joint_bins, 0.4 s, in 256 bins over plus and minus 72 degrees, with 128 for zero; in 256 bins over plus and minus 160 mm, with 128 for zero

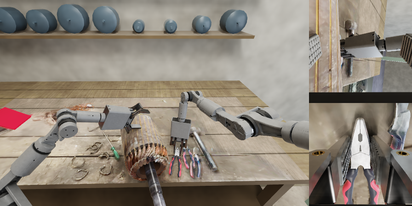R joints -27 98 94 -22 16 89 30, 580 -130 17, -17 3 -98, -23 -97 1, 22. L joints 48 94 -68 -101 -33 63 -82, 578 46 248, 49 -74 -46, 13 -46 88, 81. Torso joints 206. Base. Camera 55 1 698, 82 0 -57, 0 -100 0

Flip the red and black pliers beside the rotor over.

108 128 112 67 131 152 147 48 128 128 128 128 128 128 128 255 128 128 128 128
